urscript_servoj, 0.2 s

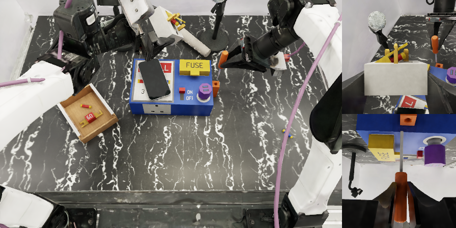R joints 3 120 110 -75 -33 96, 416 -159 171, 2 54 -84, -100 2 -2, 17. L joints -23 94 72 18 40 21, 417 18 308, 44 -90 -4, -85 -41 -32, 72. Camera -2 1 717, 42 0 -91, 0 -100 0
servoj([0.0560, 2.1004, 1.9124, -1.3057, -0.5701, 1.6841]) # right
rq_move(208) # right
servoj([-0.4090, 1.6354, 1.2498, 0.3173, 0.6986, 0.3658]) # left
rq_move(52) # left

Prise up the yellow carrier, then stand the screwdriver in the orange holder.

servoj([0.0594, 2.1012, 1.9209, -1.3291, -0.5832, 1.6787]) # right
rq_move(255) # right
rq_move(168) # left
